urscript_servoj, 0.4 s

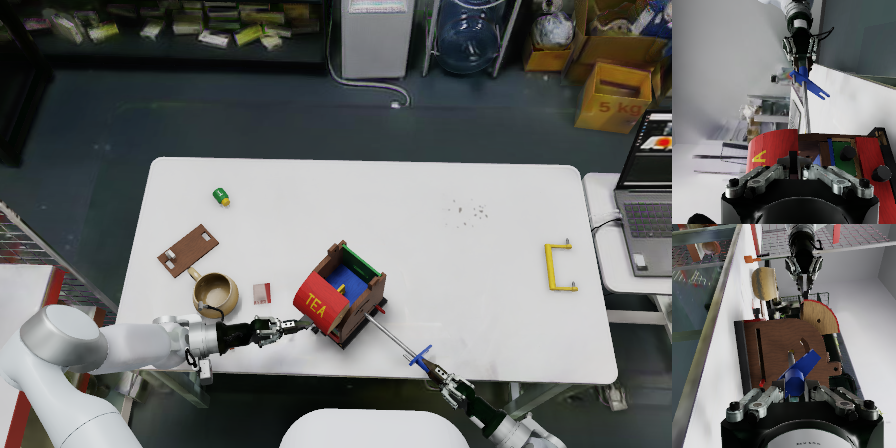R joints -59 24 -34 90 -49 8 55, 351 -175 103, 66 75 -1, 8 -5 100, 20. L joints 158 46 -56 -81 30 -17 -68, 418 85 149, 21 -97 -9, -8 8 -99, 9. Camera 48 -13 1338, 46 3 -89, 3 -100 -2
servoj([-1.0262, 0.4233, -0.5973, 1.5709, -0.8581, 0.1341, 0.9537]) # right
rq_move(198) # right
servoj([2.7565, 0.8068, -0.9847, -1.4171, 0.5315, -0.2988, -1.1878]) # left
rq_move(230) # left

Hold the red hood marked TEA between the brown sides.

rq_move(255) # right
servoj([2.8196, 0.8849, -1.0014, -1.3228, 0.4837, -0.3055, -1.2135]) # left
rq_move(255) # left
